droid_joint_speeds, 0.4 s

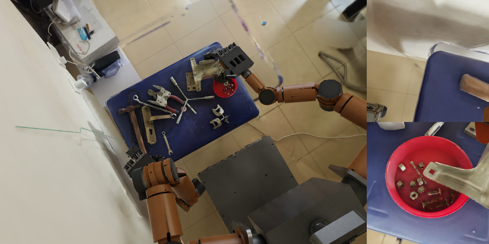R joints 153 -87 0 39 -29 -54 -45, 658 -71 79, -2 48 -88, -88 41 24, 73, tips -88 -65 156, -130 -155 149, -95 -163 152, -37 -90 43, -19 -109 34. L joints -160 -83 -109 -102 144 -126 2, 441 465 85, 17 5 -98, 59 80 14, 76, tips -94 68 154, -121 147 153, -97 166 151, -37 91 42, -18 109 35. Camera 376 268 1474, 9 -5 -99, -49 -87 0

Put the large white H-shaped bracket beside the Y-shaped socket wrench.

[-0.03, -0.05, 0.28, 0.14, -0.08, -0.09, -0.27, 0.53, 0.000, 0.000, 0.000, 0.000, 0.000, 0.000, 0.000, 0.000, 0.000, 0.000, 0.000, 0.000, 0.000, 0.000, 0.000, 0.00, 0.00, 0.00, 0.00, 0.00, 0.00, 0.00, 0.51, 0.000, 0.000, 0.000, 0.000, 0.000, 0.000, 0.000, 0.000, 0.000, 0.000, 0.000, 0.000, 0.000, 0.000, 0.000]
